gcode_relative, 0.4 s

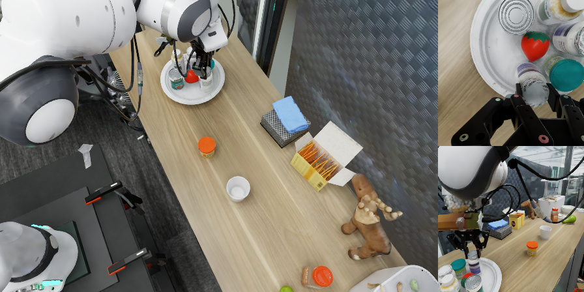R 612 306 81, 0 0 -100, 71 71 0, 39. Camera 376 -274 813, 19 40 -90, 90 -44 0

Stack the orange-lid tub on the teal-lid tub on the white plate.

G91 G1 X-0.2 Y-0.5 Z-0.4 A0.2 B0.0 C0.1 S84.8
